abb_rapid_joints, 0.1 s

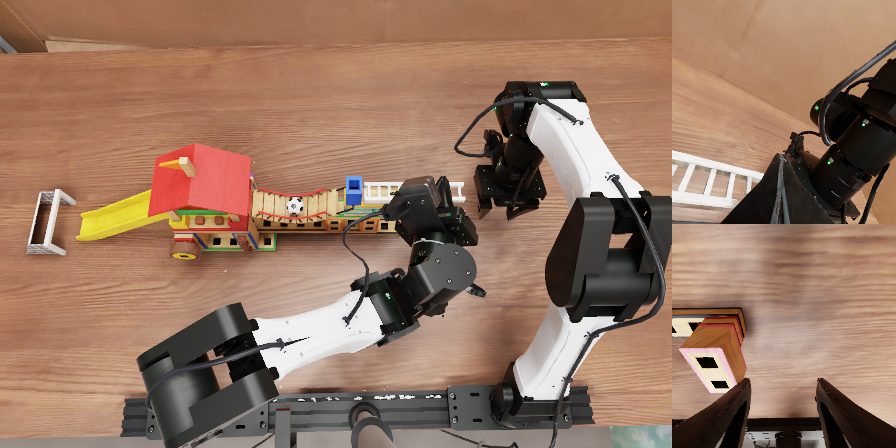R joints 0 116 93 -84 -1 2, 321 -252 92, -27 1 -96, -3 -100 0, 44. L joints -66 102 58 34 -50 -43, 314 -131 230, 95 -27 -13, -14 -80 58, 0. Camera 27 32 872, 34 0 -94, -2 -100 -1
T_ROB_R: MoveAbsJ [-0.2,116.4,93.0,-84.4,-0.9,2.3], vmax, fine, tool0;
T_ROB_R: g_MoveTo 44.0;
T_ROB_L: MoveAbsJ [-66.1,102.4,58.3,33.6,-50.0,-43.2], vmax, fine, tool0;
T_ROB_L: g_MoveTo 0.0;

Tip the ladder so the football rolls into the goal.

T_ROB_R: g_MoveTo 44.8;
T_ROB_L: MoveAbsJ [-66.5,103.9,59.2,33.0,-50.8,-43.2], vmax, fine, tool0;
